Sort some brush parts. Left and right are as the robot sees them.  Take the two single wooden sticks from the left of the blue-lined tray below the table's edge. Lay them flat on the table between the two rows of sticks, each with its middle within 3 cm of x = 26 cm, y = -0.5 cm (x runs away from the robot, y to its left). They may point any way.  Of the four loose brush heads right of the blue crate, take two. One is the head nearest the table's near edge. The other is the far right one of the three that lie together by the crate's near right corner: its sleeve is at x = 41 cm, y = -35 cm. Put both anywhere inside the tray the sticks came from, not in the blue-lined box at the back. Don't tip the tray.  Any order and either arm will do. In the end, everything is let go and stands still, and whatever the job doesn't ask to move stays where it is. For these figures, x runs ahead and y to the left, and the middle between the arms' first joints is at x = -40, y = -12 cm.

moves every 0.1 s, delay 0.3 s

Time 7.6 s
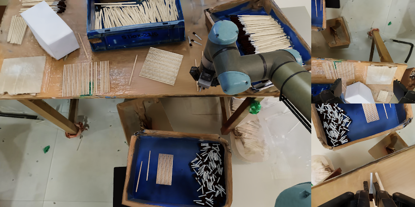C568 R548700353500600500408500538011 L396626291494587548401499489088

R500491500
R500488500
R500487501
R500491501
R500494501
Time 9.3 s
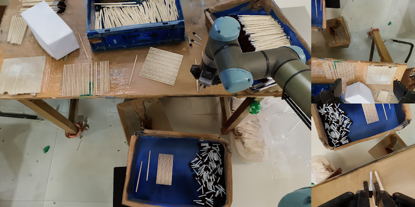C568 R548696353500600500407500538011 L396626291494587548401499489088

R500507501500495500500
R500507500
R500507500
R500508500
R500507500
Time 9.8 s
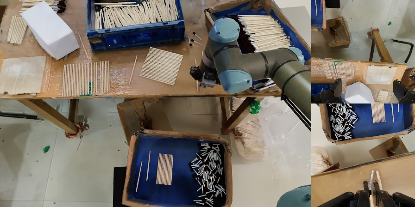C568 R548698354500600501403500523011 L396626291494587548401499489088

R500506500
R500505499
R500505499
R500504499
R500503500
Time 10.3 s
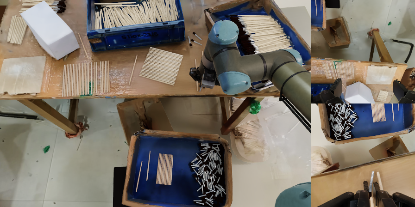C568 R548700354500600501403500523011 L396626291494587548401499489088

R500502500
hold
hold
hold
R500500499
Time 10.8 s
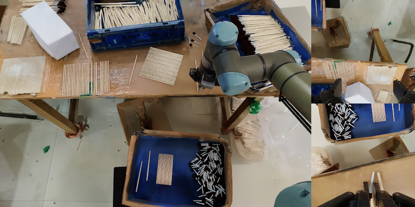C568 R548701354500600501403500523011 L396626291494587548401499489088

R499499499
R499499496
R499499492
R498500490
R498500491
R498500494
R499500495
R499500497
R499500498
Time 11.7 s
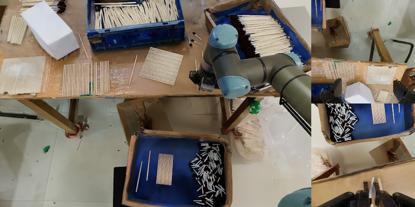C568 R548701351500600501403500524011 L396626291494587548401499489088

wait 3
R500499499
hold
R500499498
R499499499500500500489
R500499500500500500489
R500500500500500500490
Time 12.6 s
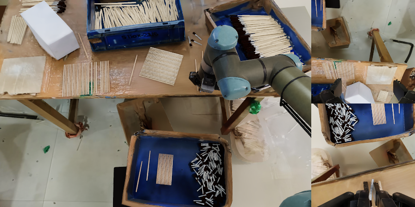C568 R548701350500600501403500524011 L396626291494587548401499489088

hold
R500495500
R500490500
R500483500
R500481501
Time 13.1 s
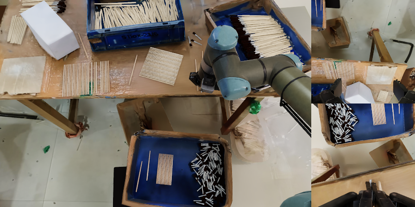C568 R547701350500600501403500523003 L396626291494587548401499489088

R500483501
R500488501
R500493500
R500497500
hold
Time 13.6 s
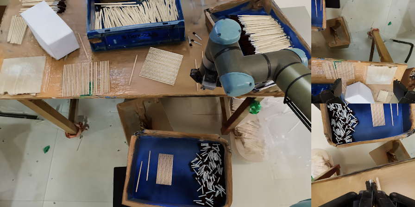C568 R547694350500600501403500523003 L396626291494587548401499489088

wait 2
R498496496
R497493492
R494487477
R491484467
R487485452
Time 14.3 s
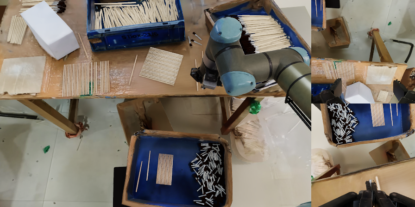C568 R547692349500600501403500524003 L396626291494587548401499489088

R485489447
R485502443
R485513445
R486534448500499500497
R486547450
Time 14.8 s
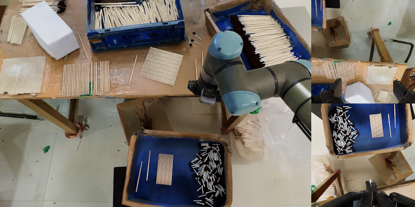C568 R542687329500600501403500524003 L396626291494587548401499489088

R488560455499497500497
R489563458499497500497
R490567462499496500497
R491568463500497500497
R491568465500496500497
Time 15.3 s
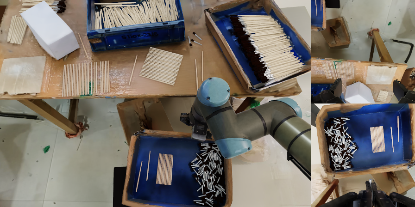C568 R536708307500600501402500521003 L396626291494587548401499489088

R491568465500496500497
R492570468499496500497
R493572470
R495571476499498499497
R495570480
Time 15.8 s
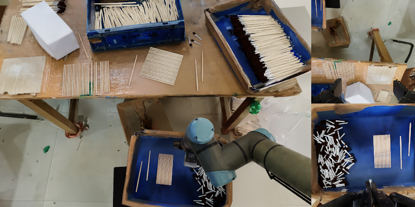C568 R533735293499600501401499515003 L396626291494587548401499489088

R497564487
R498561490
R500553494
R500549496
R500540498
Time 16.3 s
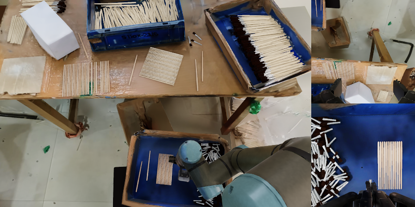C568 R530769283500600500401500513003 L396626291494587548401499489088

R500535499
R500527499
R501523499
R501515499
R500511500
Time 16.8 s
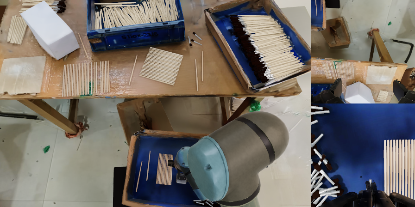C568 R530785283500600500401500513003 L396626291494587548401499489088

R500505500500500500514
R500503500500500500509
R501501499500500500509
R501501498
R501501498
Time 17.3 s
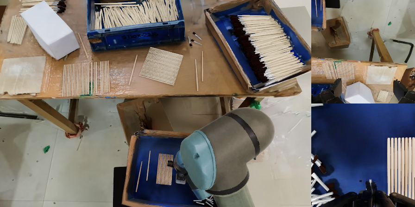C568 R530791283500600501401500513015 L396626291494587548401499489088

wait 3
R498495500
R497489501
R480482503
R464481504
R445485506501498501500
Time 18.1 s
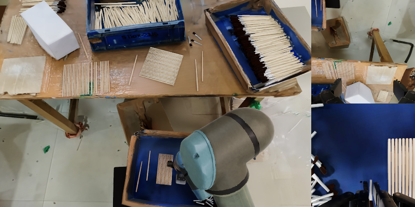C568 R530790282500600500401500513012 L396626291494587548401499489088

R440491507
R440497507501497500500
R445499507
R455503505
R462505504
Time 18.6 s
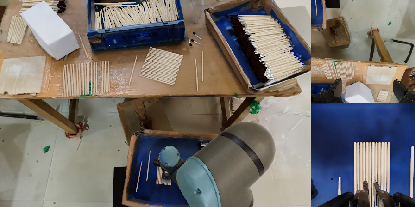C568 R511785284500600500401500511012 L396626291494587548401499489088

R472508502
R478510502
R489510501
R495509501
R500504500
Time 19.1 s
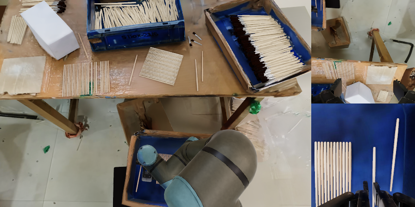C568 R493787285500600501401500510012 L396626291494587548401499489088

R499502501
hold
hold
R500501501
R501502500
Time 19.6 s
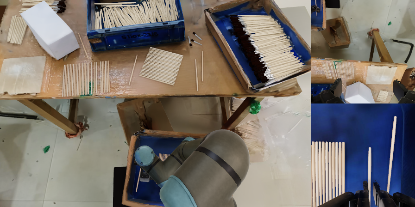C568 R491790285500600501401500510012 L396626291494587548401499489088

R501504500
R501504500
R500504500
R500503501
R500502501
R500502500
hold
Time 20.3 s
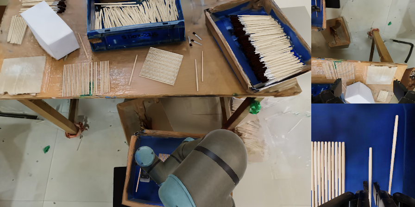C568 R491791285500600501401500510012 L396626291494587548401499489088

R500502501
hold
hold
hold
hold
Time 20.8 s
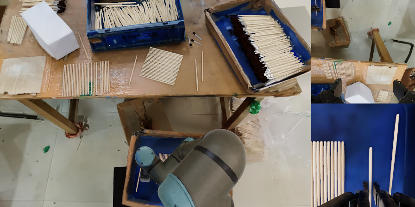C568 R491792285500600501401500510012 L396626291494587548401499489088

R500500500500500500488
R500500500500500500488
R500500500500500500489
R500500500500500500495
R500495500500500500495
R500490500
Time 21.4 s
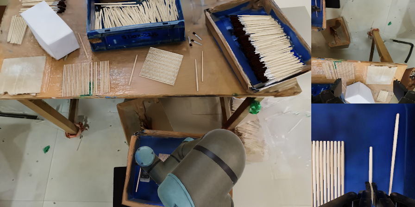C568 R491792285500600501401500510004 L396626291494587548401499489088

R500483500
R500481500
R500483500
R500488500
R500494500
R500497500
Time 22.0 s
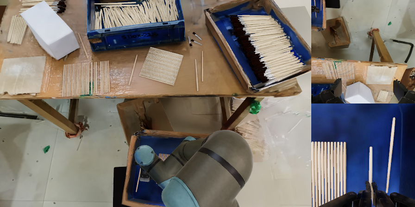C568 R491787285500600501401500510004 L396626291494587548401499489088

hold
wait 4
R500494500
R500488500
R500473500
R500462500
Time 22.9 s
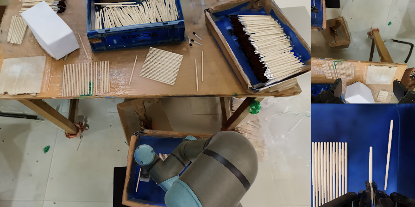C568 R491784285500600501401500510004 L396626291494587548401499489088

R499444503
R498435506
R496427510
R496426513
R494425518
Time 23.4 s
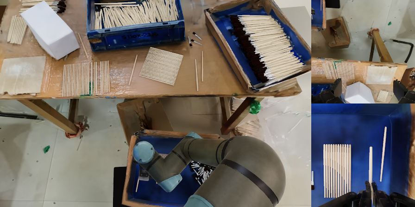C568 R491765286500600501401500510004 L396626291494587548401499489088

R493426521
R491427525
R491428528
R491429530
R490430530
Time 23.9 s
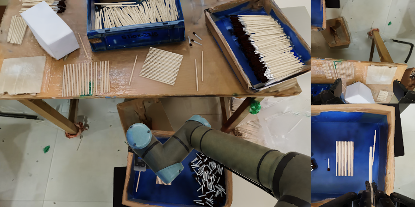C568 R488731294500600501401500510004 L396626291494587548401499489088

R488433535
R487436541
R484446551
R482456558
R479472566
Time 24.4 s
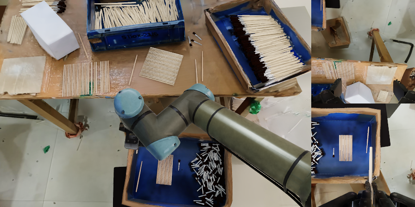C568 R483700309500600501401500510004 L396626291494587548401499489088

R479481569
R478493570
R479498568
R480505563
R482508558
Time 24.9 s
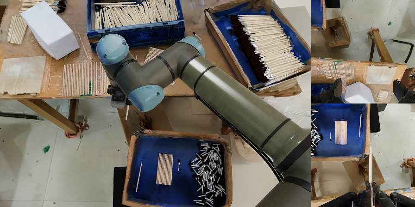C568 R475686335500600501401500510004 L396626291494587548401499489088

R485513549
R487516543
R490522531
R492525524
R496526512
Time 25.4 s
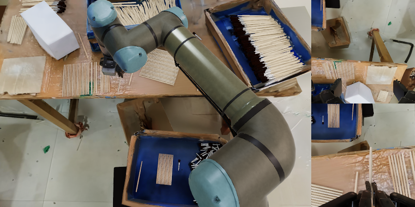C568 R466689363500600501401500510004 L396626291494587548401499489088

R498522506
R499516501
R500513500
R500508500499501500514
R500505500499501500508
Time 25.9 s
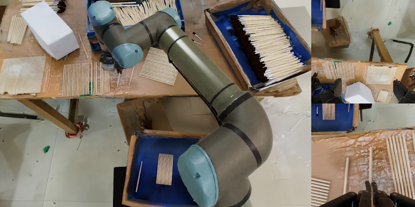C568 R464697369500600501401500510004 L396626291494587548401499489088

R499502500499500500507
R499502500
R499503500
R499502500
hold
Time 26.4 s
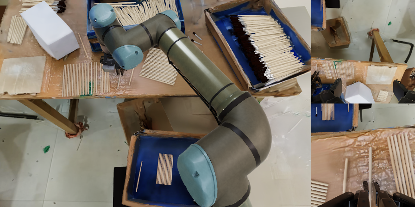C568 R464700369500600500401500510012 L396626291494587548401499489088

hold
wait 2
R501495500
R502489500
R515479504501500501509
R527472508501500501509
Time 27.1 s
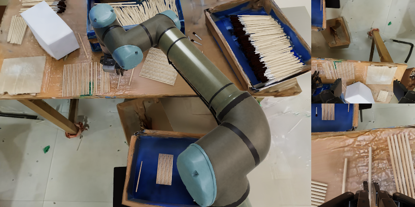C568 R464700369500600500401500510012 L396626291494587548401499489088

R550475514501499500508
R563483517500497500500
R575490520500489499500
R576493520500482500500
R576495520501473499500
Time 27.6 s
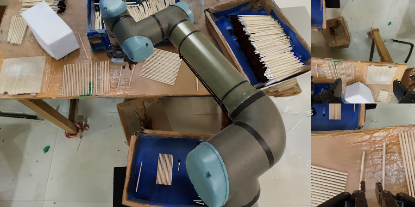C568 R476692372500600500400500509021 L396626291494587548401499489088

R577495520501469499500
R576495520501466498500
R577496520501467498500
R574497523501472499500
R571497526501476499500
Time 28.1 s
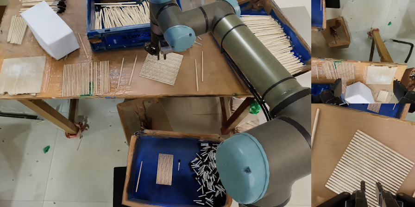C568 R510690382501600501403501474021 L396626291494587548401499489088

R559498534500485499500
R549499538500491499500
R532502544
R522506543
R511509539
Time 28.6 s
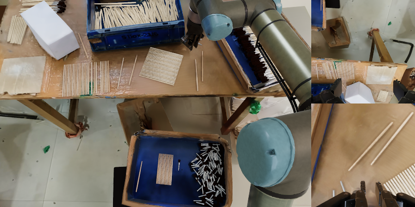C568 R541689395502600502420503440021 L396626291494587548401499489088

R509511534
R506514523
R504516515
R502514505
R501509503
